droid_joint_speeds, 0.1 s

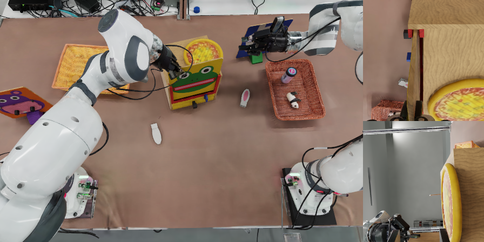R joints 19 20 -19 -125 95 84 -54, 520 -235 301, -2 100 0, 0 0 -100, 44. L joints 39 -40 -79 -125 -72 126 -109, 376 27 333, 14 -49 -86, 97 26 2, 5. Camera -98 23 1034, 35 0 -94, -1 -100 -1

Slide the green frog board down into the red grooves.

[0.00, 0.00, 0.00, 0.00, 0.00, 0.00, 0.00, 0.47, 0.04, 0.00, -0.06, -0.03, -0.05, 0.04, 0.05, 1.00]
